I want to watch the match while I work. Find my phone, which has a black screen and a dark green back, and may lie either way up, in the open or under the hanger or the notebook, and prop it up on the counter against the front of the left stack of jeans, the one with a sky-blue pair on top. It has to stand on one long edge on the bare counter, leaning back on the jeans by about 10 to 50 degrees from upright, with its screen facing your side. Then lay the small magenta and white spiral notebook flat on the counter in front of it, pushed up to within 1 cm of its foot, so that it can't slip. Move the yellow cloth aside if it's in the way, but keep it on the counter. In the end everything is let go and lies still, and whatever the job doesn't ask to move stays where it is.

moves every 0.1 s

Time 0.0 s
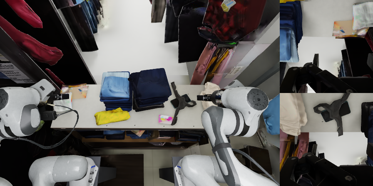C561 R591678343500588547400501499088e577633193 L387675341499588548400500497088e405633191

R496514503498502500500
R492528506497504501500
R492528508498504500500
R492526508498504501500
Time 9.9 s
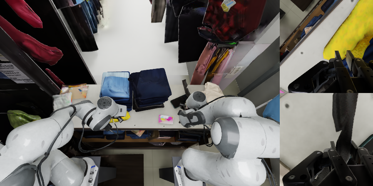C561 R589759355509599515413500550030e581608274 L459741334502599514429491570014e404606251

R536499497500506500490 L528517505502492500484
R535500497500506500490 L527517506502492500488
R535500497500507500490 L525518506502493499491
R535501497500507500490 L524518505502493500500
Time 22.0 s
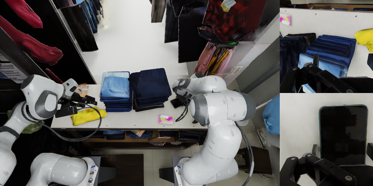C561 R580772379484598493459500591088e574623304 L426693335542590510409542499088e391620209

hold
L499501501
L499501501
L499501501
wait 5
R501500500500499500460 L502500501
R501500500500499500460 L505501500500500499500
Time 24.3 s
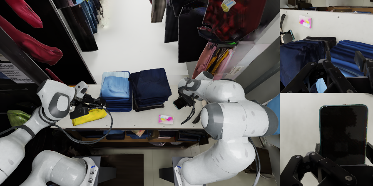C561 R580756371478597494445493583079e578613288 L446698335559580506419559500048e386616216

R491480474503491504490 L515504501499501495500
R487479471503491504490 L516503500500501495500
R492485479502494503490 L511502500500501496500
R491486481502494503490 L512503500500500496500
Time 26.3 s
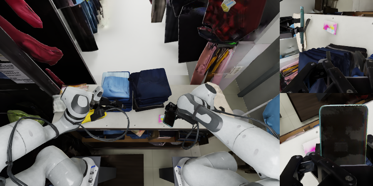C561 R546727332457590491414463536079e590609235 L472707336577564502436577500048e386609238

R470496494503491506490 L514503500500500496500
R460495492503490506490 L519506500499500496500e511495514
R474496496502494504490 L513504501e511496511
R475497497502494504490 L512502502500501497500
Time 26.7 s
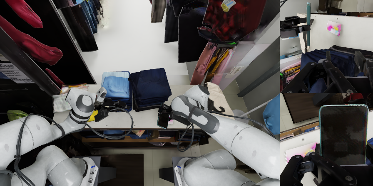C561 R534726329453588488413457524079e591609236 L478709336579561501439579500048e389608243

R470497497503491505490 L514503500500501496500
R459497496503490505490 L518507500500501496500
R472498499502494504490 L513505501
R474498499502495504490 L512503501500500498500
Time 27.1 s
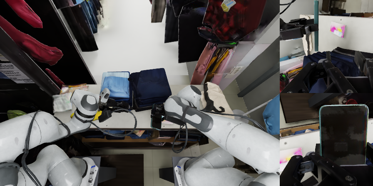C561 R522726326450585486413452513079e591608240 L483712336581558500442581500048e392607248

R470497498502494504490 L514504500
R459497498502493504490 L518508500499500497500
R472499501501495503490 L513505502
R477498501501497503490 L511504501
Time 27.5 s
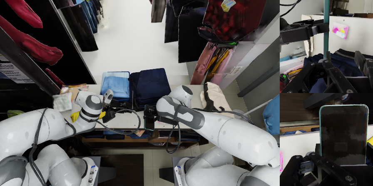C561 R510725325448584483415448504079e589607246 L488715336583556500444583499048e396606252

R477497500501497503490 L511504500
R472497499501497502490 L513506500
R478500501501498501490 L511505501500500499500
R484499501500499502490 L508502501
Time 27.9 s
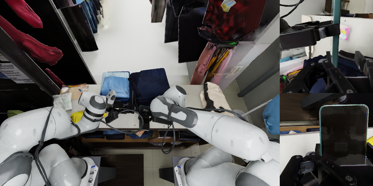C561 R502725324447583482415447500079e586606249 L492717336583556500444583499048e399606255

R487498500500499502490 L506501500
R491498501 L505500500
R495499502 L505500500500500499486
R498498501 L506502500501500499486
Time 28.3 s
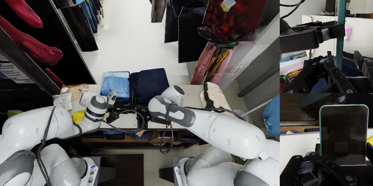C561 R499725324447583482416446500079e585606250 L493718336583555500445583499039e400606256

R498499500 L508503500501500499490
R498499500 L509503501
R498499500 L508503501
R499499501 L506502501
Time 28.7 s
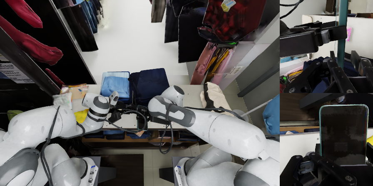C561 R499725324447583482416446500079e585606250 L496720336583555500445583500035e402606258

L503500500
L502498501
L502498500
L501498500
L501498500
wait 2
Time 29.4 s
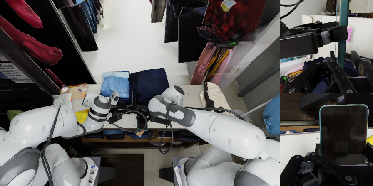C561 R499724324446582482416446500079e585606250 L496720336584555500445584500035e403606258

hold
hold
L500500500500500500466
L500500500500500500466
L500500500500500500470
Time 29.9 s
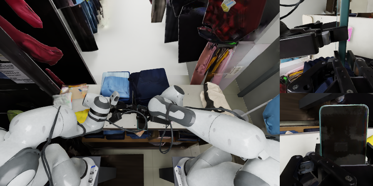C561 R499724324446582482416445500079e585606250 L496719336584555500445584500018e403606258

L500500500499500500480
L500500500499500500485
L500500500500500500485
R500500500500500500514 L500500500500500500485
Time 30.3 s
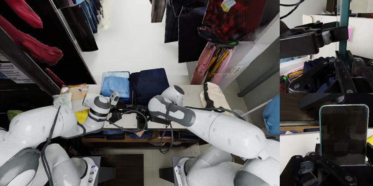C561 R499724324446582482416445500079e585606250 L496719336584555500445584499015e403606258

R500500500500500500509
R500500500500500500509
hold
R505494500
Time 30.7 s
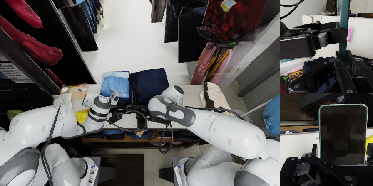C561 R499724324446582482416445500088e586606250 L496719336584555500445584499015e403606258

R509488502
R517477504503495499500 L497503499502504502490
R520472505505491498500 L494506498505507504490
R523478505506487497500 L490510499507510507490
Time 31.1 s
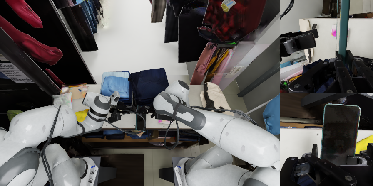C561 R505715326449584482416446489088e590607245 L495721336581559497442581508015e403606259

R525487504507485496500 L488511499508511508490
R527499505508484496500 L487513498509513510490
R527503505509483496500 L486513498509513510490
R528510505509484496500 L486514499509513510490
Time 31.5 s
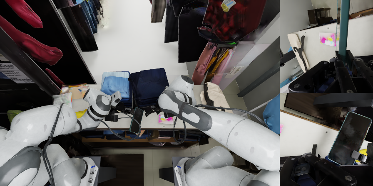C561 R515714329457588481420453463088e592607242 L489727334571570491435570530015e404606259

R527514505509485496500 L486514499510513510490
R526517504508485497500 L486515499510514510490
R524519504508486497500 L486515498510514510490
R523520505507487497500 L486515499510513510490
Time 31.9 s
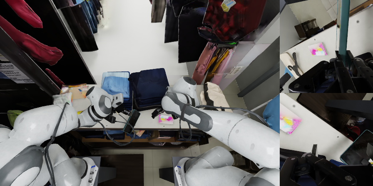C561 R525721330464592483429461441088e592607243 L483733334558581489434554552015e405606260

R522522505507487497500 L487514500510513510490
R521522505507488497500 L489513499510513511490
R521523505508488497500 L488513501510514511490
R520524504507488497500 L488511501510513510490
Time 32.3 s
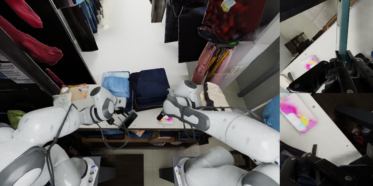C561 R533730332470594486440470426088e591607246 L479738334543590491440535572015e407606260

R520524505507488497500 L488511502510513510490
R518524506507488497500 L488510503510513510490
R517524505507488497500 L489510504510513511490
R517525505507488498500 L488509505510513511490
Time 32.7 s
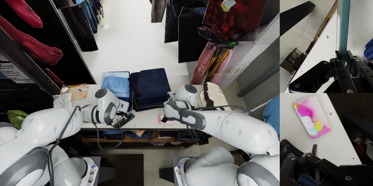C561 R540740334476596490454480414088e589606251 L474742335528596497453516587015e408606260

R517525506507487498500 L487508506510513510490
R516526506508486497500 L487508507510513510490
R514526506508486497500 L487508508511513510490
R513525506508487497500 L488509509511513511490
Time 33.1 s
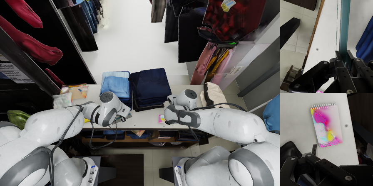C561 R547750336480598496472491404088e586606258 L469745338514599507470497595015e410606261

R512523506507488497500 L489508509510513510490
R506514504505492498500 L493505507506507506490
R504511503504494499500 L495507506507507506490
R504510504504493499500 L494510506509512508490
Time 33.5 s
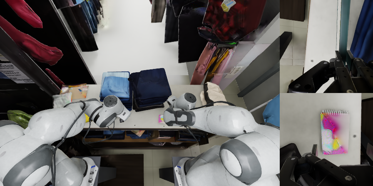C561 R550756338483598501484498401088e582606264 L466747340504599516486485598015e411607263

R505509503503496499500 L495513506508510507490
R501504501 L498512504505506504490
R498499501 L501509503503504503490
L501508502503503503490
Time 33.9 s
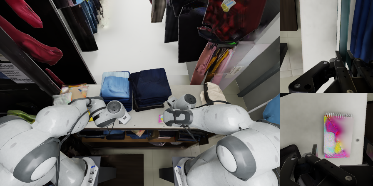C561 R550758339483599503486500401088e581606266 L465752341499597523497477597015e414607267

L501507503502502502490
L500507502
L501507502
L501506501
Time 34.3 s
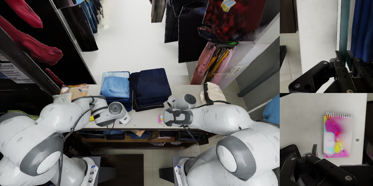C561 R550758339483599503486500401088e581606266 L465755342498597524498476597015e415608270

L501503501
hold
hold
hold
hold
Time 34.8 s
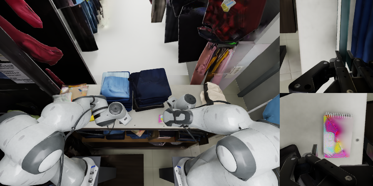C561 R550758339483599502487500401088e580607266 L465755342498597524498476597015e416608271

R500506500 L500499503501500499514
R499512500 L500499506502500499506
R498515502 L500498511506500500511
R497514503 L500498513510499501500
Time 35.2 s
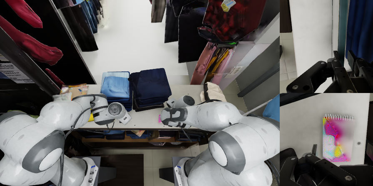C561 R550762339484599502487500401088e576607271 L465754345498596530498470596024e415609271

R498511503500501501500 L501499514512499500505
R499511502 L500499513512500500500
R498510502 L500499511511500500500
R497510501 L501499510510500500500
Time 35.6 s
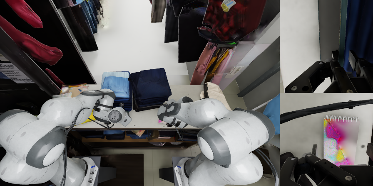C561 R549767339483599502486500401088e569609276 L465753350498589545498455589027e416609274

R497509501 L501500507507500500500
R498508501 L500501506505500500500
R498507501 L500501504503500500500
R499506501 L501501502
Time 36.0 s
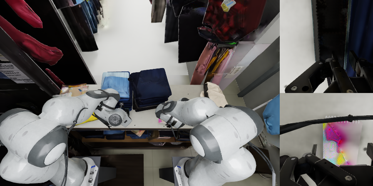C561 R549770339483599502486500401088e564611279 L465753353498586551498449586027e416609274

R499505501 L501496496499500500500
R499503501 L500489492497500500500
L499479485491500500500
L498477482488499501500
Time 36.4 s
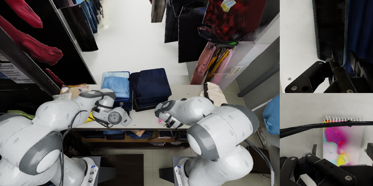C561 R548771339483599502486500401088e562612280 L465747350498589546498454589027e413608268

L498479482487500501500
L500482484489500501500e484495473
L500485486491500500500
L499489491494500500500
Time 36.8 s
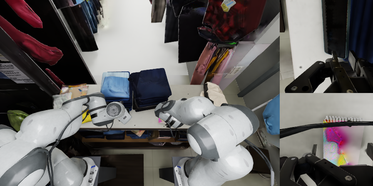C561 R548771339483599502486500401088e562612280 L465740345498594534498466594027e408606259

L499493493495500500500
L499495494496500500500
L500494494496500500500
L500494495496500500500
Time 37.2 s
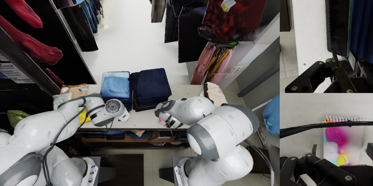C561 R548771339483599502486500401088e562612280 L465738343499596529497471596027e405606256

L500494495496500500500
L500495496497500500500
L500498497
L500500497
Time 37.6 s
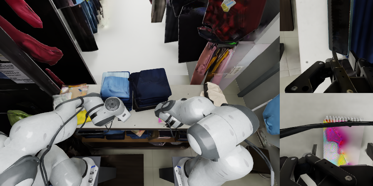C561 R548771339483598502486500401088e562612280 L465736343499596526497474596027e403606255

L500501498
L500501498
L500501498
L500501498
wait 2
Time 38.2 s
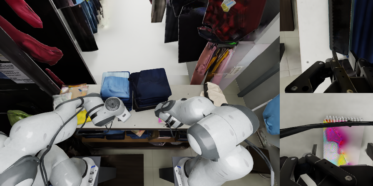C561 R548771339483598502486500401088e562612280 L465736342499597526497474597027e403606254

hold
R500500500500500500460 L487494496499497500500
R500500500500500500460 L474487492498494499500
R500500500500500500460 L477487493498495499500
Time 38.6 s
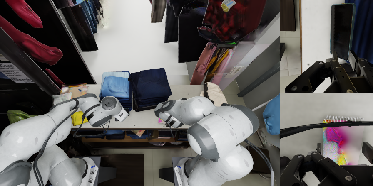C561 R548771339483598502486500401070e562612280 L459733340498597524492476597027e398606250

R500500500500500500460 L477488493498495499500
R500500500500500500460 L475490494498493499500
R500500500500500500460 L467485492498491499500
R500500500500500500460 L477488493499495499500
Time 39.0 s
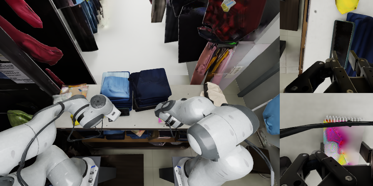C561 R548771339483598502486500401065e562612280 L449728337498598521482479596027e389608240

L479492495498494499512
L474492497497491499512
L463487495497490499509
L475489495499494499500
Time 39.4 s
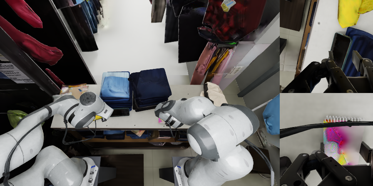C561 R548771339483598502486500401065e563611280 L438724335497598517471483594040e383611231

R500496500 L476494498498493499512
R500492500 L471496501497491499512
R500489500 L462492503497490498508
R500493499 L475493501499493499500
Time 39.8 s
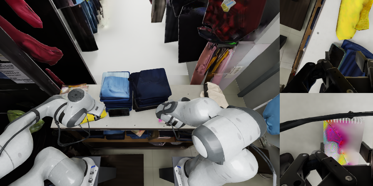C561 R548768339483598503486500401065e567610277 L426721334498599513459487590052e381614225

R500491499 L476498502499494499512
R500487500 L471500506498493500512
R499481499500499500490 L460499508497491499511
R500487498 L473498506498495500500
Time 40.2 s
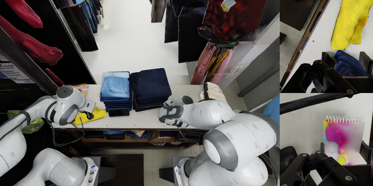C561 R548763339483598503487501401065e573608272 L415721336499600510450491586064e381615222

R493491496499499500490 L476500506499496500512
R484491495499498500490 L471502509499494500512
R478487494 L462503511499493500509
R474488493500498500490 L469503510499495500512
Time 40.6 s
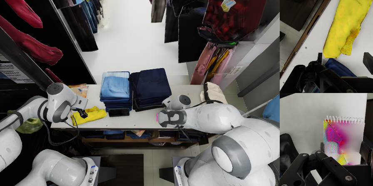C561 R542758337482598502489500401065e577607268 L403722338499600508443494582076e382614223

R471492491 L475503509499496500512
R467493492499498499490 L477503508499497500512
R467495493499498500490 L486501506500498501505
R467495494500498500490 L496500503
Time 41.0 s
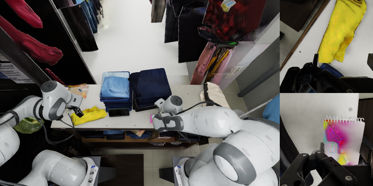C561 R529755334483599501493500400065e576606266 L396723340500600506440495580088e383613225

R464497493500498500490
R474499495
R475500498500499500490 Le496501501
R472500497500498500490 Le495501501
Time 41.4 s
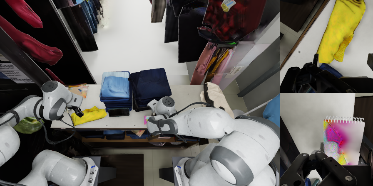C561 R518754331483599501496501400065e573607266 L396723340499600506440494580088e383613225

R461501493499497500490
R473502496
R475502499499499500490
R471501498500498500490
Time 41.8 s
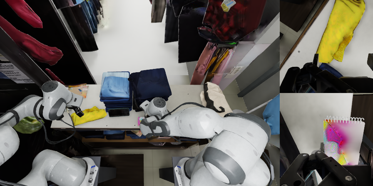C561 R506754330483599500499500400065e567608268 L396723340499600507440494580088e382613225

R460502495
R473503498499499500490
R476503501
R471503501499498501490
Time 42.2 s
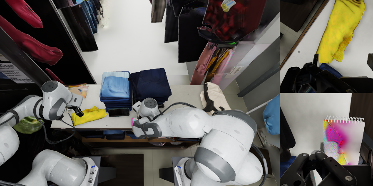C561 R494755329483599500502500400065e560609270 L396723340499600507440494580088e382613225

R460505499500497500490
R472506499
R476505503
R472505505500499500490
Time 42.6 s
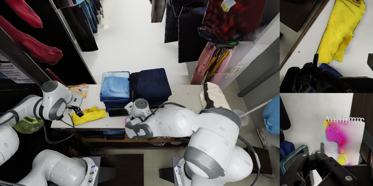C561 R482757329483598500504501400065e553612272 L396723340499600507440494580088e382613225

R461507505499498500490
R473508502
R477506505500499500490
R473506505500498500490
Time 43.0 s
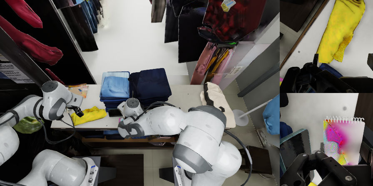C561 R471759330483598499507500400065e545616276 L396723340499600507440494580088e382613225

R464510506
R469514507499498499490
R477511507
R482508505500498500490 Le494502500
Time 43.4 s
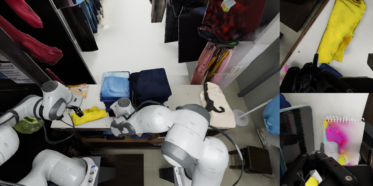C561 R459763332483599499510500400065e537622279 L396723340499600507440494580088e382614225

R487506503 Le494502500
R495509501
R499511501
R499511500500499500490
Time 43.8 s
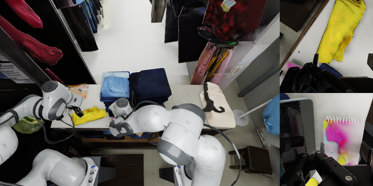C561 R457767332483599499511500401065e535624281 L396723340499600507440494580088e380614225

R498509500
R498507500
R499508500
R499509500
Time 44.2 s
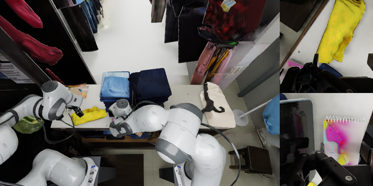C561 R457770332483599498511500401065e533626282 L396723340499600507440494580088e381614225

R498507500
R498503500
R498501500
hold
hold
